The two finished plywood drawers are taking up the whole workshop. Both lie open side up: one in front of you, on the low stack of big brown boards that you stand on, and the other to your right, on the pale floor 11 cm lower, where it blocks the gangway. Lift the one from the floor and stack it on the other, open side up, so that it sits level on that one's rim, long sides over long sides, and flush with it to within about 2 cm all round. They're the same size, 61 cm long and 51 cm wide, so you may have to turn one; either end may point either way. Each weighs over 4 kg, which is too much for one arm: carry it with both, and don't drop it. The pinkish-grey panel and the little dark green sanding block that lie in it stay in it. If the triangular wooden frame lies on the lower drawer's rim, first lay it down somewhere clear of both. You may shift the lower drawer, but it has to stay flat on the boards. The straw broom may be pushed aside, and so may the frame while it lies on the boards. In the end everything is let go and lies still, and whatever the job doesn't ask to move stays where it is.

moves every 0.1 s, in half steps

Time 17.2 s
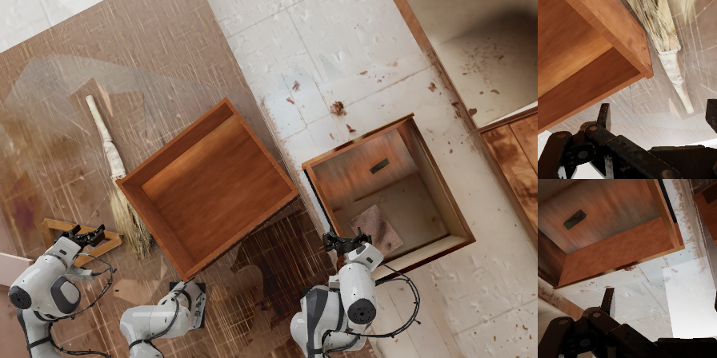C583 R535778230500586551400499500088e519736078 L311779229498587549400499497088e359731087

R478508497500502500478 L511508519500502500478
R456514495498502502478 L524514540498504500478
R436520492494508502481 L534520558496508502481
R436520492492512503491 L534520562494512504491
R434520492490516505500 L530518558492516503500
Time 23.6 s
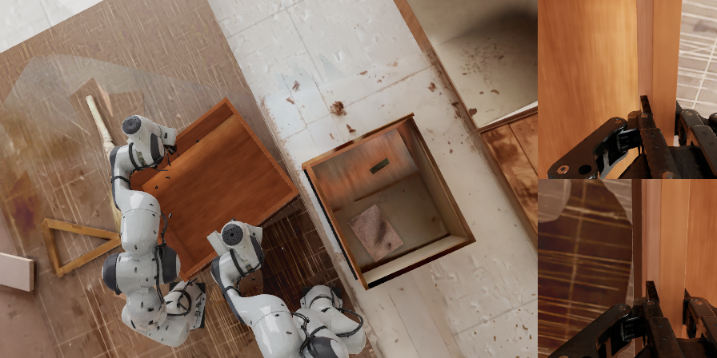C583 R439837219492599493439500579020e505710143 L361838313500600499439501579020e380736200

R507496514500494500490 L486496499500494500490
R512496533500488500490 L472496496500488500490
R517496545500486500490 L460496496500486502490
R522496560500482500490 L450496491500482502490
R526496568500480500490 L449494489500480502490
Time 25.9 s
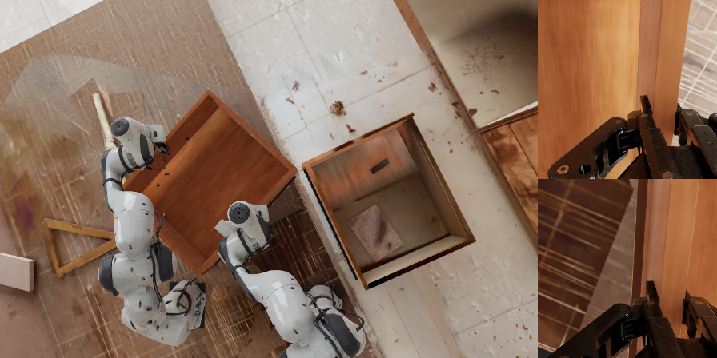C583 R445837234493599490420500560020e510711158 L350838311501600500421501561020e377736200

R514488557500488498490 L469488480502486500490
R514488557502488498490 L471488476502486500490
R514488557504486498490 L476488474500486502490
R514488559504484500490 L478488473500486502490
R500500500500500500490 L500500500500500500490
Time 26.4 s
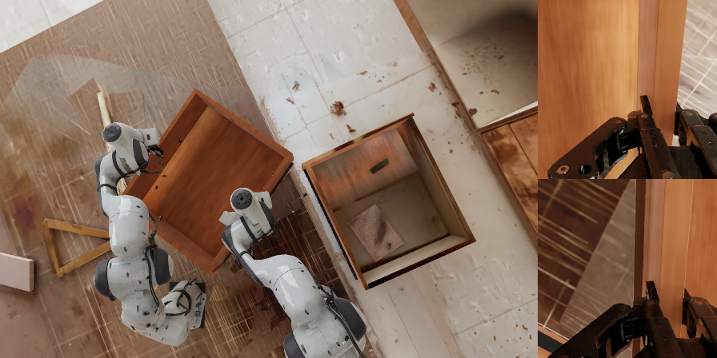C583 R448837242495599488415502553020e514712166 L344838307501600500415501553020e376733198

R500500500500500500490 L500500500
L505500508
L505500508
L505500508
L505500508
R500496504502504500490 L505496508500502500490
R500494504504506500490 L505494508502504500490
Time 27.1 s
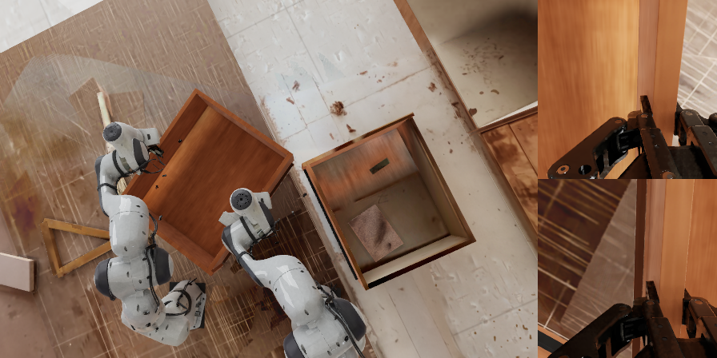C583 R448837242495599488416502554020e514712166 L345838307501600500415501553020e376734198

R500490504506508500490 L506490506502506502490
R502486504506508500490 L504486504502508502490
R502486502504504500490 L504486502502506500490
R500486504 L502486502
R500486506 L500486502
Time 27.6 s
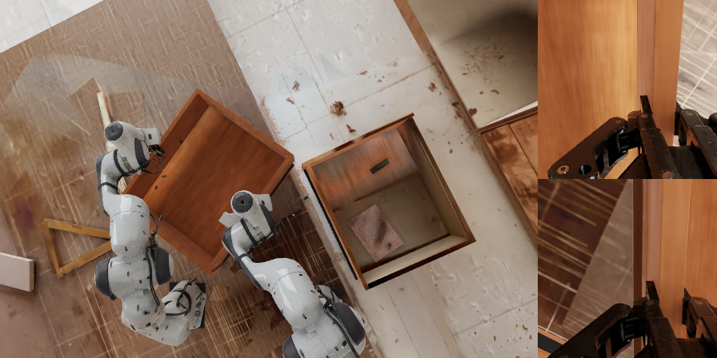C583 R448837241494599490417501556020e513712164 L345838307500600500417500556020e376734198

R500486506 L500488502
R500486506 L500486502
R500486506 L500488502
R500488506 L500488502
R498492504 L500492502
R498496504
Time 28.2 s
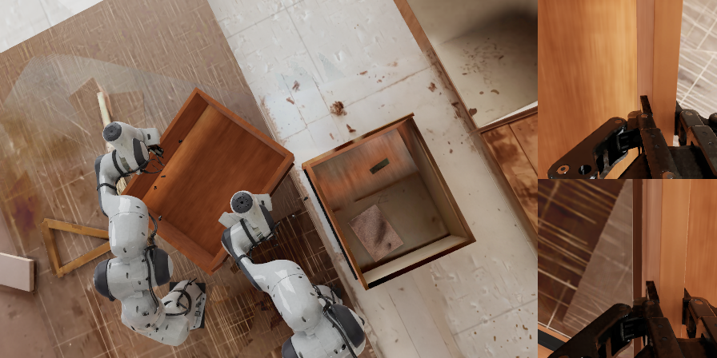C583 R448835242494599491417500557020e513712163 L345836308500600501418500557020e376733197

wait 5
R500500504 L498500498
R502500506 L498500496498498500490
R505502516502494500490 L493500492498494500490
R508502525502490500490 L489502487500490500490
R512502537500486500490 L483502481500486500490
R511502541500484500490 L481500477502482500490
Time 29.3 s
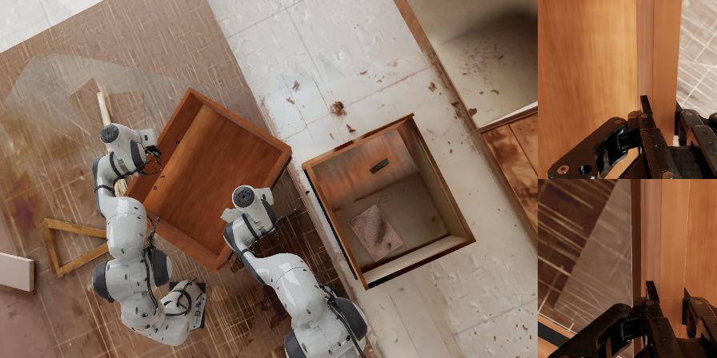C583 R450835248494599491414499550020e515713168 L342836305500600500413500550020e375732196

R513502545500482500490 L480500475502482500490
R511502545500480500490 L482498473502482500490
R509500543498480498490 L484500471500482500490
R509500545498480498490 L484500469500482500490
R507502547500478498490 L484498467502480500490
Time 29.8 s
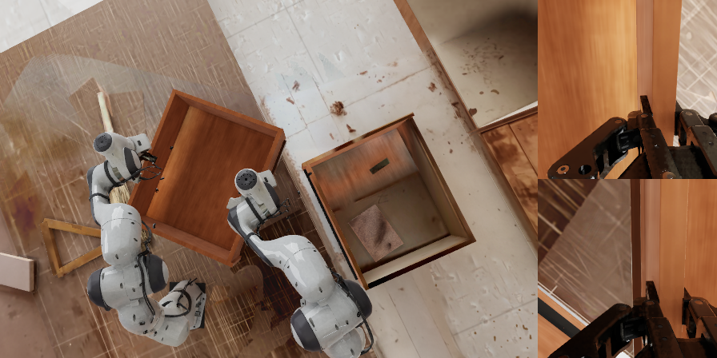C583 R453835260496599490406499535020e518718179 L337837297500600499406501534020e374728192

R507502551500478500490 L484498461502478502490
R507502553500476500490 L487498455502476502490
R505502552498474498490 L489498453500476500490
R503500554500474498490 L491498449502476500490
R499500554500472498490 L491498447502474500490
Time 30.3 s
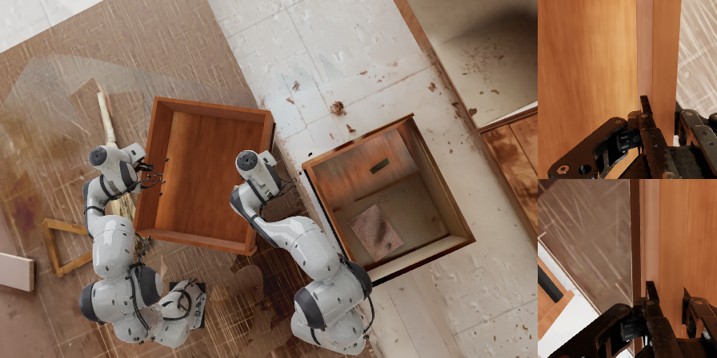C583 R455835275498599490401499513020e520725190 L333837285500600499401500512020e372722183

R499502552498472498490 L497496444502474502490
R497502552498472498490 L501498444502474502490
R495502552498472498490 L503498444502474502490
R491502552500472498490 L505498446504474500490
R487500551500472498490 L507496446502474500490
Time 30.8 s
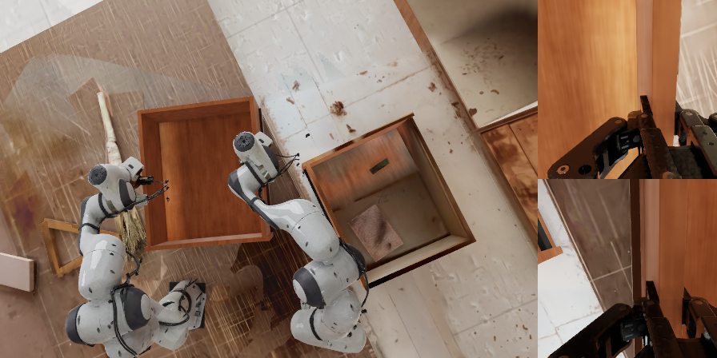C583 R454835290500600490401499488020e519735201 L334837269500600499401500487020e367715170

R485502551498472498490 L509496446502474502490
R485502547498474498490 L513496451502476502490
R486502539498478498490 L512496461504480502490
R489500523500484498490 L507496476502486500490
R491500517498486498490 L505496484502490502490
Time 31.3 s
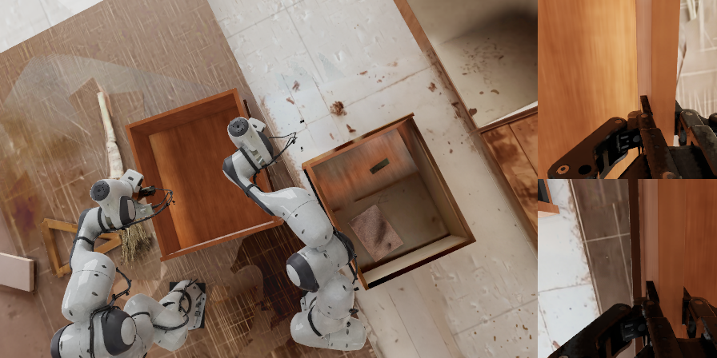C583 R451835302501599490404498471020e513746209 L337836258500600499405500469020e360712157

R493502514498486498490 L507496488502490502490
R493502514498486496490 L507496486502490502490
R494502506500492496490 L502496492504494500490
R496506502500494496490 L500500500
R498510502500494498490 L502504500502496500490
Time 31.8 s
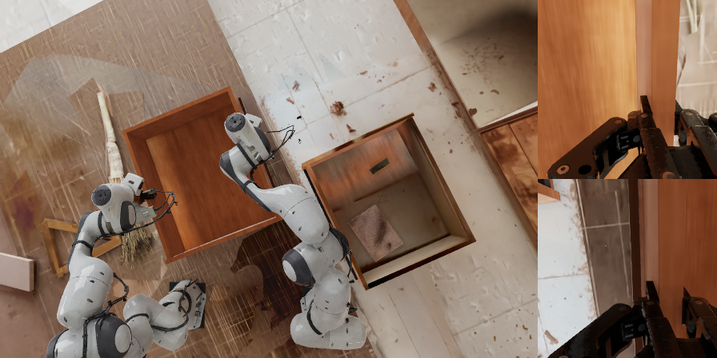C583 R449836305502599490406499465020e510750211 L338837254500600499407500463020e357711154

R500518500500494498490 L504510502
R500520498 L502512504
R500516494 L497510510
R500514494 L498510508
R500514492 L498510508
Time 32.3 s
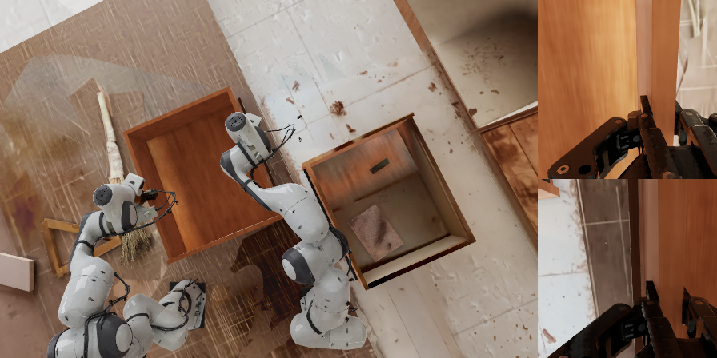C583 R449837306502600490407498464020e510751211 L339838254501600499407500462020e358711154

R500514492 L498510506
R500514492 L498510506
R500514492 L498510506
R500514492 L498510506
R500514492 L498510506
R500514492 L498510506
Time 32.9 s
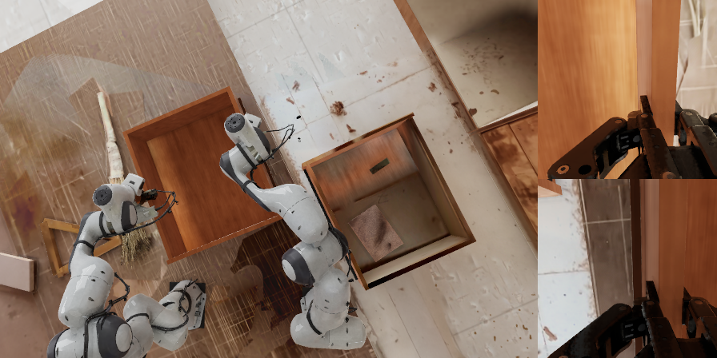C583 R449837306503600491407500463020e510751211 L339838254501600499408500462020e358711154

R500514492 L498510506
R500514492496500498540 L498510506504500502540
R500512492496500498540 L498508506504500502540
R500512492496500498540 L498508506502500502540
R496504504500500502537 L503512490496500502537
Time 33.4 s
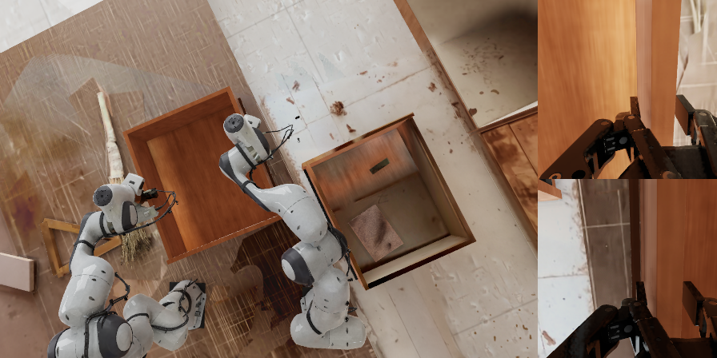C583 R449838305504599490407500463042e510751211 L338838255500600500407500462043e358711154

R502492502500500500528 L502496500500500500528
R500482500500500500519 L500480500502500500518
R504448496500500500510 L504446496500500500509
R508420493 L510420495
R531412488 L528414496
